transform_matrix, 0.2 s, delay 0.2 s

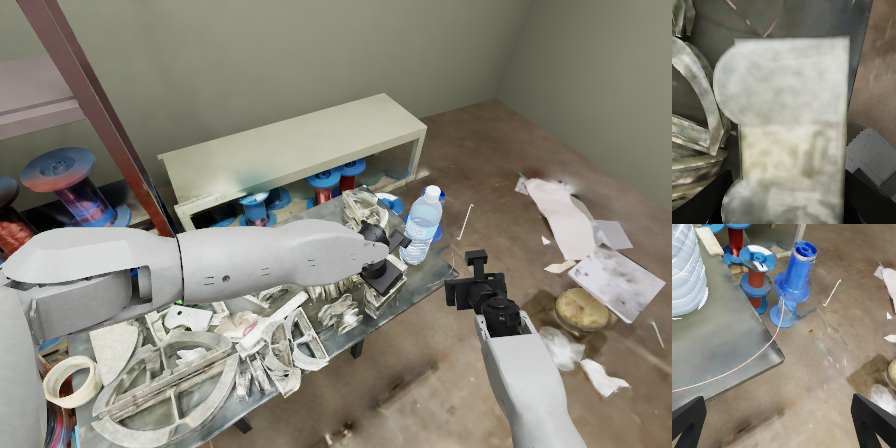R 593 -292 68, 79 -10 -60, 2 -98 19, 89. L 572 -57 106, 22 -22 -95, -73 -68 -1, 60. Base. Camera 156 60 794, 65 -2 -76, -1 -100 2
right matrix: 0.609 0.022 0.793 0.593 0.160 -0.982 -0.096 -0.292 0.777 0.185 -0.602 0.068; gripper: 0.089
left matrix: 0.649 -0.729 0.216 0.572 -0.695 -0.684 -0.221 -0.057 0.309 -0.007 -0.951 0.106; gripper: 0.060
base: 0.000 0.000 0.000

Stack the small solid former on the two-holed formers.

right matrix: 0.609 0.022 0.793 0.593 0.160 -0.983 -0.095 -0.292 0.777 0.184 -0.602 0.068
left matrix: 0.646 -0.730 0.224 0.576 -0.694 -0.683 -0.227 -0.059 0.319 -0.009 -0.948 0.106; gripper: 0.019
